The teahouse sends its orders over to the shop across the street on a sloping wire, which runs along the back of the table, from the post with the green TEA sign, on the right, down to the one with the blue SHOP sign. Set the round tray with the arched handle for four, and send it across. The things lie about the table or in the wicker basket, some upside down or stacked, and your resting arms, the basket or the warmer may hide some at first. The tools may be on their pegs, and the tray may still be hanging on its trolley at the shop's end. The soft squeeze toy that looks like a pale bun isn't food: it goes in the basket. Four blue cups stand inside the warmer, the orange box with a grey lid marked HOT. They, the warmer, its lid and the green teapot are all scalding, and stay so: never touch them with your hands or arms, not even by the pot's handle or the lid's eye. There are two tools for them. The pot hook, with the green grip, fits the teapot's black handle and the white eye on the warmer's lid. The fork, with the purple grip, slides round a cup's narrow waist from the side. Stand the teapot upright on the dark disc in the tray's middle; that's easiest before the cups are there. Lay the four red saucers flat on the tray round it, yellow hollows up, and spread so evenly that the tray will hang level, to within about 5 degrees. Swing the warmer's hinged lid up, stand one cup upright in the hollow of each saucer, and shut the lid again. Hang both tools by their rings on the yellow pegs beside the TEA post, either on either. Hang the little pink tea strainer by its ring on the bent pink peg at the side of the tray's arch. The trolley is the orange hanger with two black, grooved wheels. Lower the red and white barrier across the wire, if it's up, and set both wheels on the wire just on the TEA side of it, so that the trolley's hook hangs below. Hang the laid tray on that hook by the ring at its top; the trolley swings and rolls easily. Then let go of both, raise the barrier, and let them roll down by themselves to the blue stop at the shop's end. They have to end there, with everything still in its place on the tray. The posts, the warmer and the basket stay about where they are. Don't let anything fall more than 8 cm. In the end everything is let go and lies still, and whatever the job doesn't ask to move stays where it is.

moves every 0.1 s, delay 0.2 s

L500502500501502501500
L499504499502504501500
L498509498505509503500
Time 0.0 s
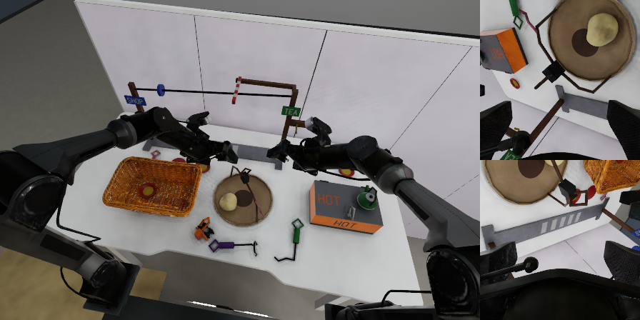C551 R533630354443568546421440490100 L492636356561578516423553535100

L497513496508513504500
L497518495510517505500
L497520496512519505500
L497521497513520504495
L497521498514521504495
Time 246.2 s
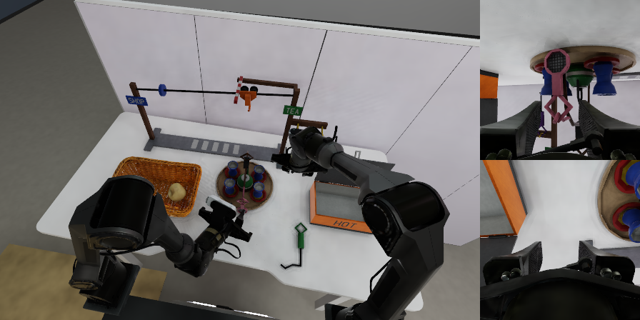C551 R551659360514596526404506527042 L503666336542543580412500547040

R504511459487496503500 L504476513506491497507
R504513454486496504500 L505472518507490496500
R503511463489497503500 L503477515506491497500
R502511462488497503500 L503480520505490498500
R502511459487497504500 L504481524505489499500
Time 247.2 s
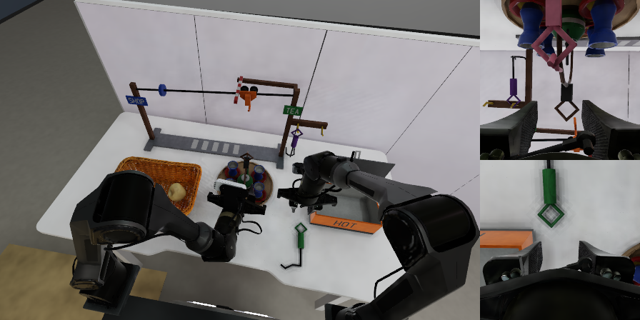C551 R553669332502600496401503516042 L508652349523529593403502524046

R502505474492499503500 L502497514501494502500
R502504478493499502500 L501498511501495501500
R501502481494499502500 L501498508501496501500
R501502483495500501500 L500499507501496501500
R501501484495500501500 L500499507501497501500
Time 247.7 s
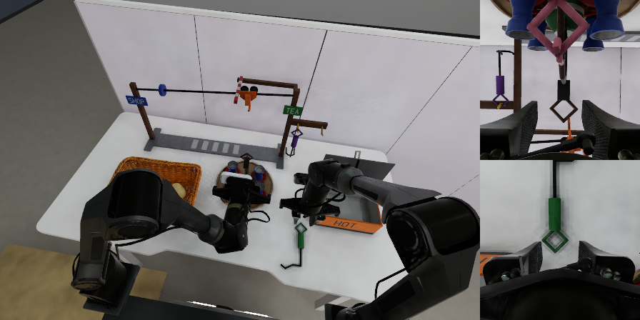C551 R553672325499599488401501514042 L510651355516528595401502516046

R501501484495500501500 L501499508501497501500
R501501484495500501500 L501499508500497501500
R501501485496500501500 L500499506500497502500
R501500487496500501500 L499499503
R501499490
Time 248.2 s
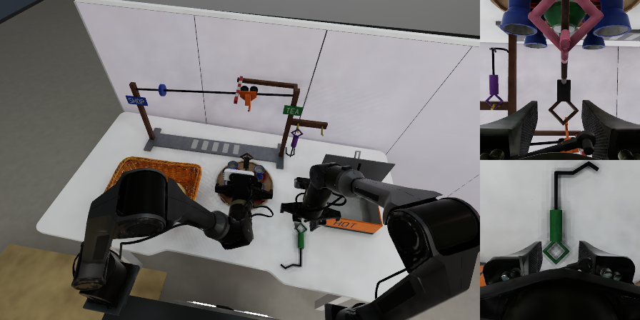C551 R553673321498599484401500513042 L510651358512528595401502512046

R501499492
R501499492
R501499492
R501499493
R501499496
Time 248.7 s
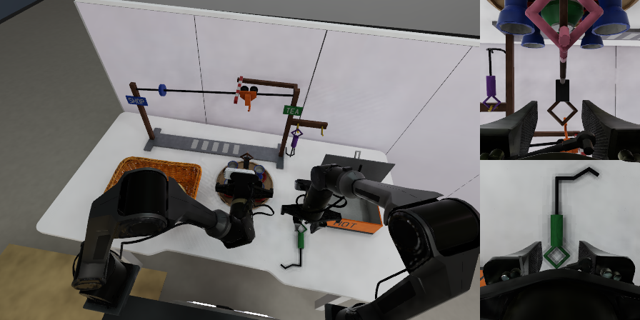C551 R553673320497598483401499513042 L510651359511528595401500511046

hold
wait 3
R500504500
R500508499
R499518499
R499527499
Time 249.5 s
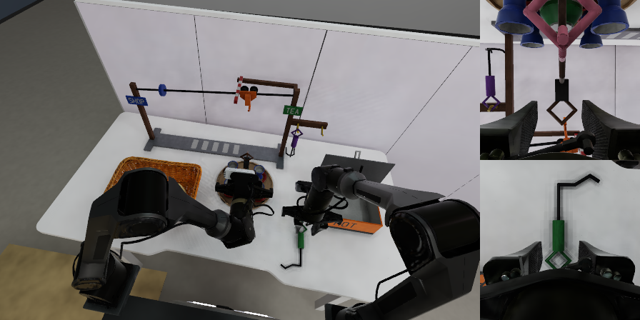C551 R554673318497598481401500513042 L510651359510528596401500511046

R499533499
R498534499
R498528500
R499523500
R499516501
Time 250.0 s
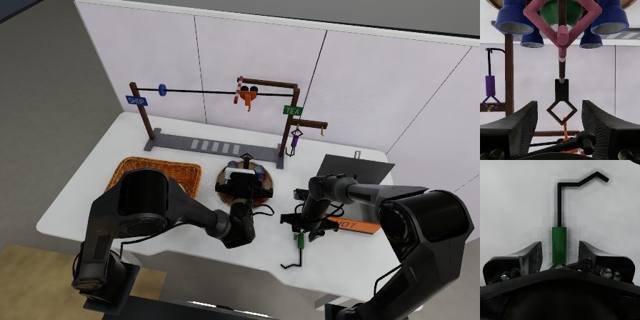C551 R554684317497598481401500514042 L510651359510528596401500511046

R499511501
R499507501 L501502506
R499506501 L501503512
R499505500 L502506524
R499505500 L504508533
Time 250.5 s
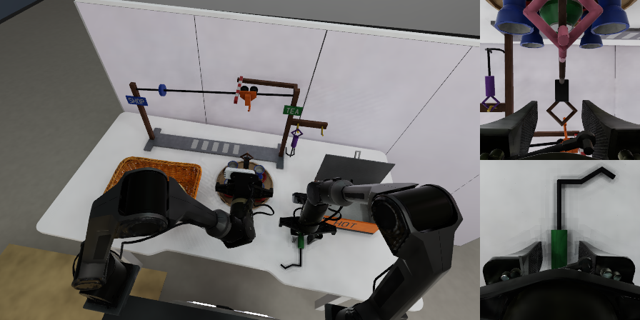C551 R554687317497598482401499514042 L510652360509528596400500510046

R499504500500500499460 L506509532500502500500
R500503500500500499460 L506509528
R500501500501500500474 L506506518
R500501500501500500484 L506504511
R500495500500500500484 L505502505
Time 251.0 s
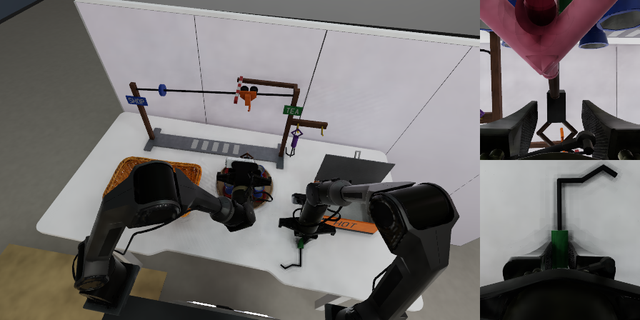C551 R554688317497598482401499514017 L510655372508527596400499509046

R500490499500500500484 L505502502
R503476502501500501490 L504502500
R506463505503500502490 L504502500
R505469505503500501490 L503501500
R509467509505501502490 L503501500499501499460
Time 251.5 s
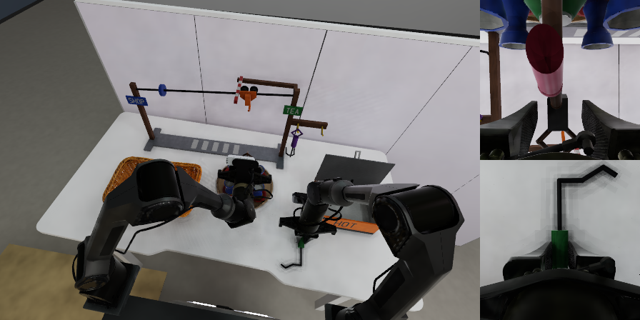C551 R554683317496598482401499514017 L510655373509527596400499509046

R512464513506501503490 L503501501500501499460
R516457516508501503490 L502500501500501499470
R511468512506500502490 L501500501500500500483
R512468511507500502490 L500500500500500500483
R515465513509500502490 L500500500500500500483
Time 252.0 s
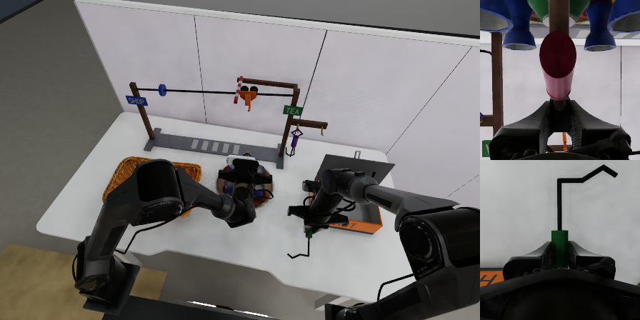C551 R558671321493599490401494516017 L511655373510527596401500510018

R518458517511501503490
R514465514510501502490
R514465514510501502490
R515462514511501502490
R518457517513501502490
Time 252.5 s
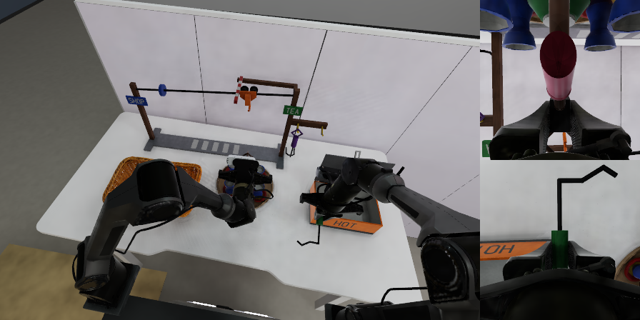C551 R564658327490599502402490516017 L511655373510527596401500510018

R514465513511500501490
R514464513512500500490
R515461514513500500490 L500499500
R518456516515500500490
R514464513512500500490 L500499500
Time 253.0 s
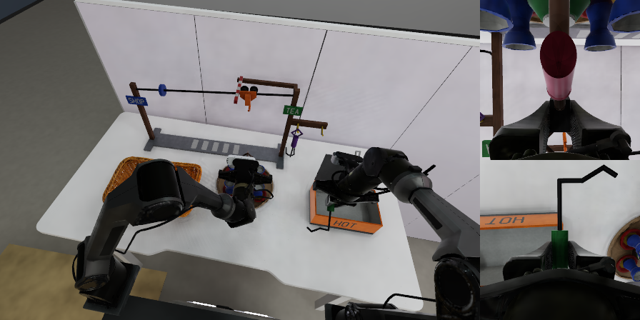C551 R571645332489598517402486516017 L511655373510527596401500510018

R514463513512500499490 L500496500
R515460514513500499490 L500494500
R518455516516500498490 L500493500
R514463512513499498490 L500492500
R514462512513499498490 L500489500
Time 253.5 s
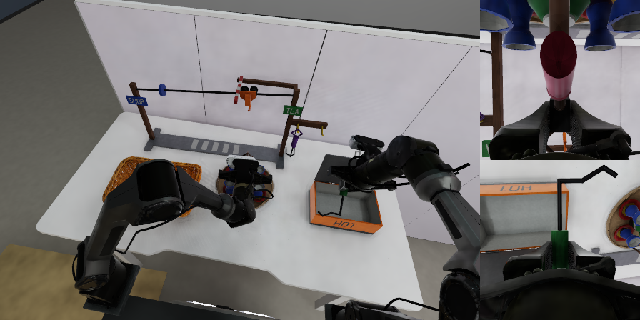C551 R577632338490594533402485514017 L511655373510527596401500510018

R516459514514499497490 L500485500
R518454515516500496490 L500482500
R514461511513500497490 L500482500
R517463513513500496490 L499478503
R521463517514500495490 L499474506502498499490
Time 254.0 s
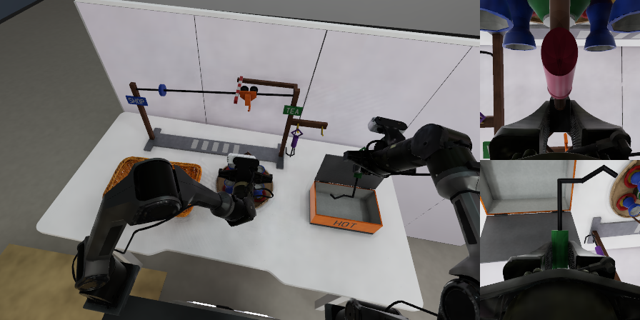C551 R582621343493589546402486512017 L511655373510530595401499511018

R525461520515500495490 L499470508503497498490
R529466525514501494490 L498467513504496498490
R532474528512501494490 L497463517505495497490
R532480528510501494490 L497462518505495497490
R533486529509501495490 L497462521506494497490
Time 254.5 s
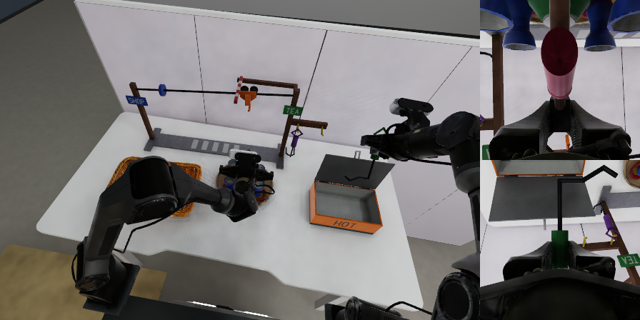C551 R593611352499581559401490511017 L512652376508533594401497510018

R534489530509502495490 L498463523505494497490
R535490530509502495490 L497465525505494497490
R536490531509502494490 L497468527505495498490
R537490531510502494490 L497471528505495498490
R535490529510502494490 L497473527504495498490
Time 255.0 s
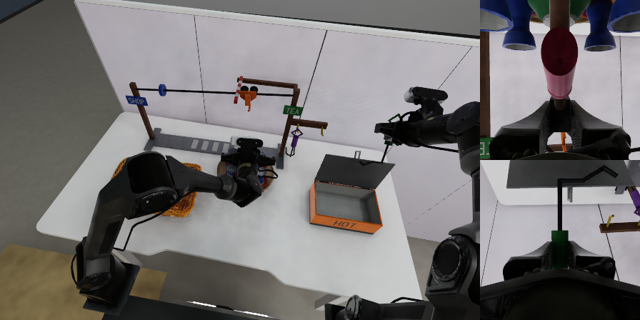C551 R605611362504577564401494513017 L512646385504531595400498505018

R534497527509502495490 L498472527504495498490
R530502525509501495490 L498472525504496498490
R525503520508501495490 L498472521505497498490
R519505514506501496490 L498473516505497498490
R513506509505501497490 L499474513504498498490
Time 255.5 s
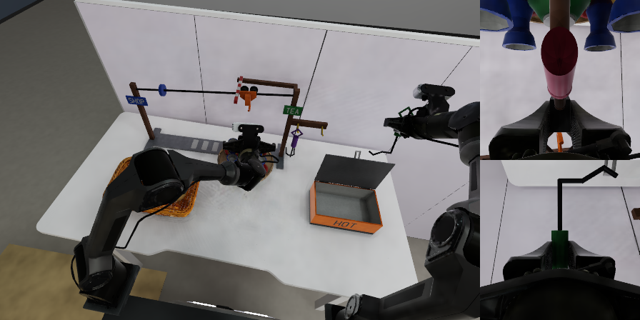C551 R617615373508571570401498514017 L512644395500531595400498501018

R510507506504501498490 L499475510504498498490
R508506505503501498490 L499475509504498498490
R508503504503501498490 L499475508505498498490
R506498503503501498490 L499476506505498498490
R505498502503501498490 L499476505505499498490
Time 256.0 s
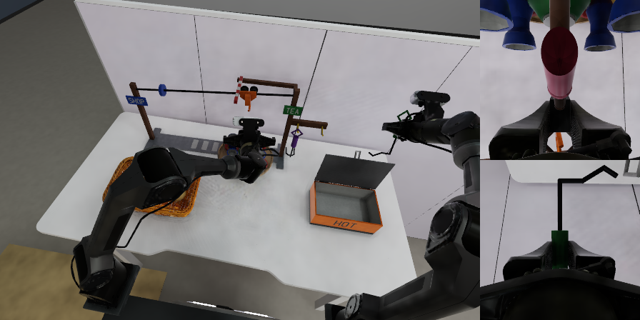C551 R619620375510569572401499515017 L512643399499531595400498499018

R505499501503501498490 L498476505504499497490
R504500501503501498490 L498475505504499497490
R504500502 L499474506505498497490
R504498502 L499474505505498498490
R504495502 L499474503505498498490
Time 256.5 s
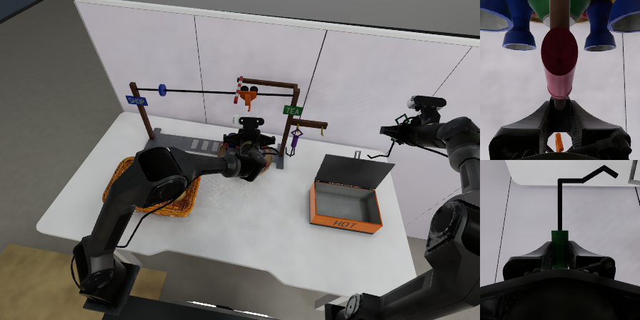C551 R620624376511569572401499515017 L512643400499532595400498500018

R503493501 L498475502505498498490
R503492501 L497476502505498498490
R503492501 L497476502505498497490
R503492501 L497475502505498497490
R503493501 L497477502505498498490
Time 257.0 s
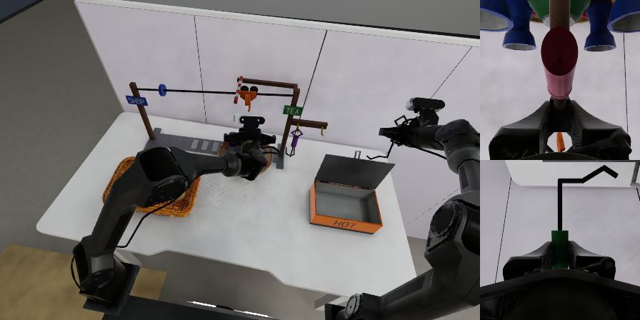C551 R620624376511568572401499515017 L512643400499532595400498500018

R502494500 L498480501504499498490
R501494500 L499486501503500499490
R501495500 L500494500
R500496500
R500497500
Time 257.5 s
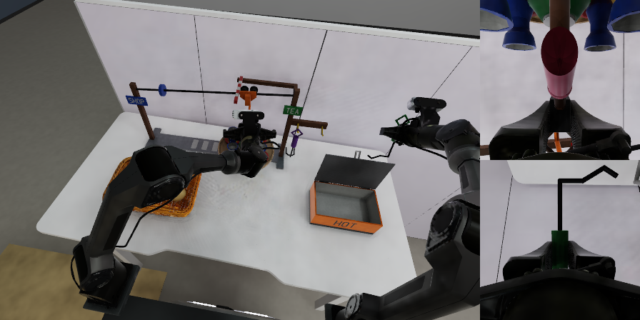C551 R621624376512567573401500516017 L511637401498528596400500498018

R500498500 L500502500
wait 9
R496501500
R492502500
R484504501
R476508501499501500490
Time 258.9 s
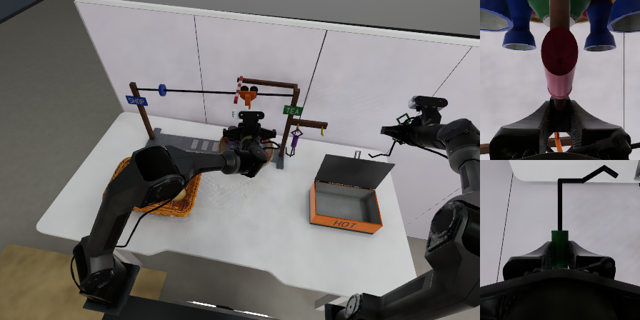C551 R621622376512566574401501516017 L511637401498527596400499498018

R473509501
R474507500
R480504493
R484503486
R488504474
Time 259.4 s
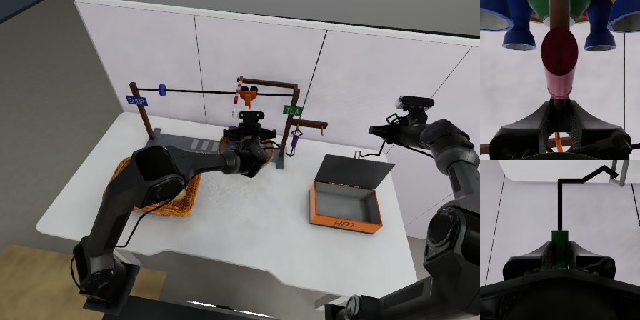C551 R612623376513566574401501517018 L511637401498528596400499499018

R489506464
R492506473
R493510472
R494513467
R494513470
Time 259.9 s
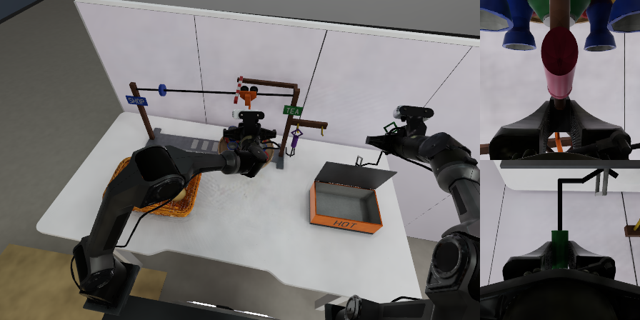C551 R608623365513566574401501517018 L511637401498528596400499499018

R494519470
R494524468
R494523473
R494528475
R494533474
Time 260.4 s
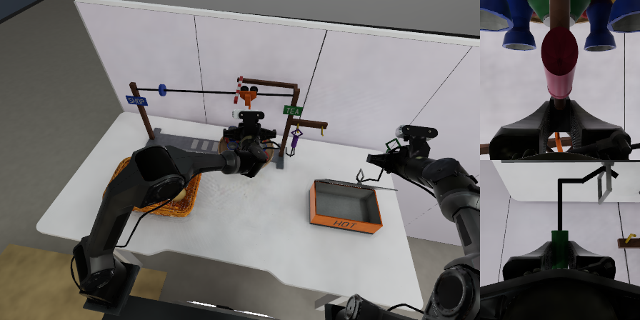C551 R606629352514565575402501517018 L511637401498528596400499499018

R494530478
R494534481497499502490
R494537482
R495530486
R495527490
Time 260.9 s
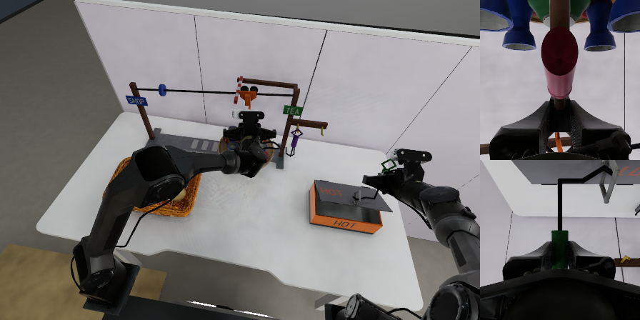C551 R605640343513566574401501517018 L511637401498528596400499499018

R496527493
R496527494
R497527495
R497522497
R496519498
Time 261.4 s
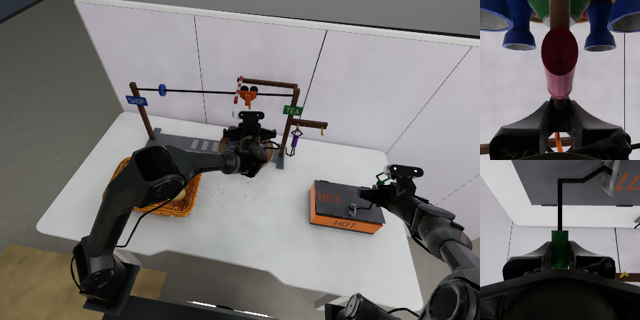C551 R604646341514565575402502517018 L511637401498528596400499499018

R495515498498499502490
R495513498497499502490
R495513497497499502490
R495513497497499502490
R495511497497499502490
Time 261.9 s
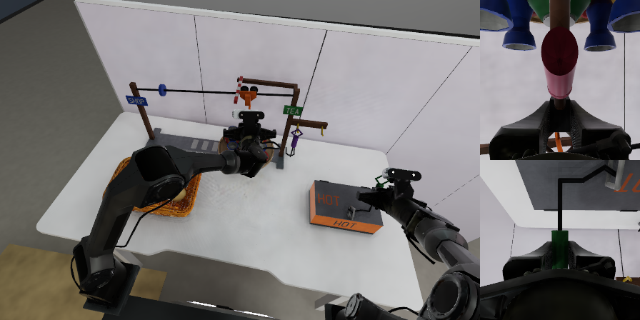C551 R605648341516564575402503518018 L511637401498528596400499499018

R495509497497499503490
R496505497497499502490
R496500497498498502490
R496495498
R496490500
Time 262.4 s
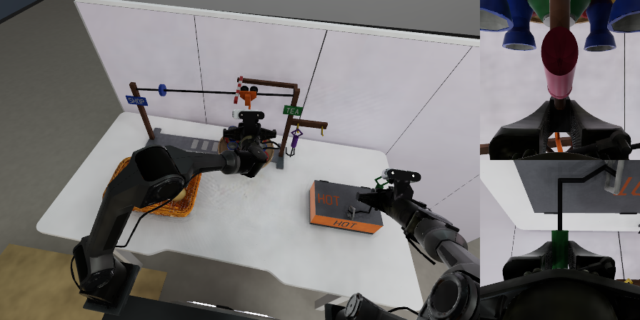C551 R605649340515566573402502518018 L511637401498528596400499499018

R495490501 L500500501
R495493501 L500500503
R499497501 L500499506
R502498501 L500499510
R509498501500500501490 L501499513
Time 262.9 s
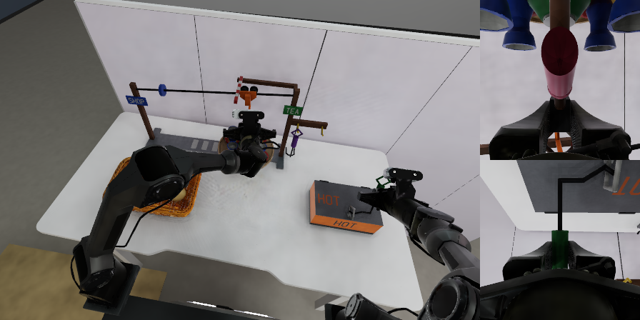C551 R605647340515566573402502518018 L511637402498528596400500499018

R514498501499501501490 L502500515
R514497506499504501490 L503502515
R511496511500506500490 L504503514
R501492523503509499490 L504504513
R493489532505511498490 L503505512
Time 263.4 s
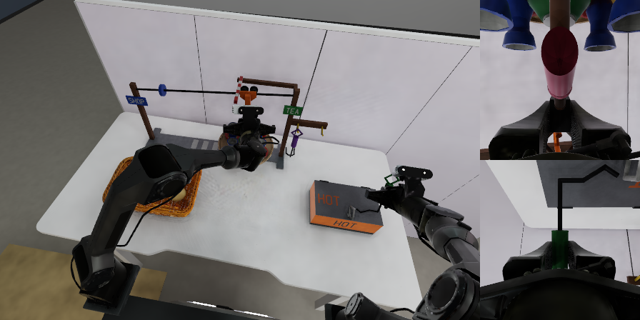C551 R611645342520565573403503524018 L512637408498527596400499498018

R492492526505509499490 L502504508
R490491527506507498490 L502504507
R486490531508505497490 L503504506
R483489534509505496490 L503504506
R480491536511502495490 L503505506
